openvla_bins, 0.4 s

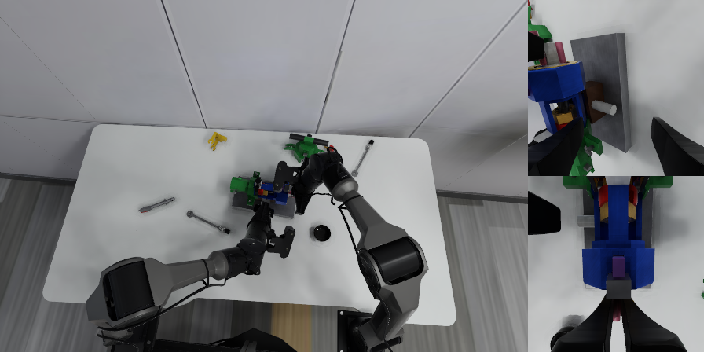R 91 49 900, -22 34 91, 18 -91 38, 7. L -4 126 892, 11 -23 97, -24 94 26, 70. Camera 958, -1 -38 -92

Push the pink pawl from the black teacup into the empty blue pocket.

131 127 125 131 121 133 0 128 128 128 128 128 128 180
